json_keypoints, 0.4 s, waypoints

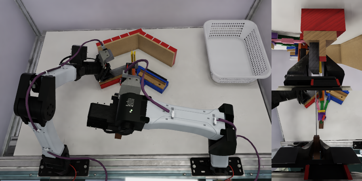R 123 56 238, 66 10 -75, -8 -98 -20, 22. L 412 126 66, 34 -79 -50, 92 40 0, 22. Camera -177 -14 929, 50 3 -87, 0 -100 -3
{"right": {"points": [43.9, 43.6, 328.0, 124.4, 76.0, 242.6, 121.1, 35.2, 234.2]}, "left": {"points": [370.2, 220.7, 126.2, 430.8, 134.0, 65.7, 392.4, 117.3, 65.7]}}

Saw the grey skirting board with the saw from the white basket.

{"right": {"points": [65.8, 67.4, 260.2, 143.8, 70.6, 168.5, 141.8, 50.7, 168.3]}, "left": {"points": [370.2, 221.3, 126.4, 421.1, 130.4, 66.0, 402.7, 122.4, 66.0]}}
